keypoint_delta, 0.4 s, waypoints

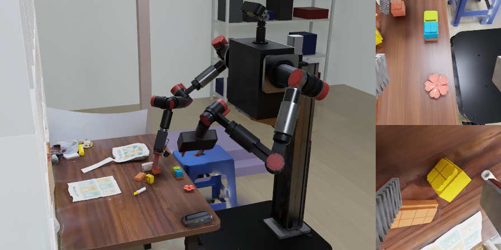R -150 843 1765, -24 87 -44, 5 -44 -90, 53. L 16 721 1640, -17 73 66, 97 0 25, 69. Camera 904, 0 34 94, 100 0 0

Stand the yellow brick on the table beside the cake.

R509524488425462489495504509 L500500500496500499504501501
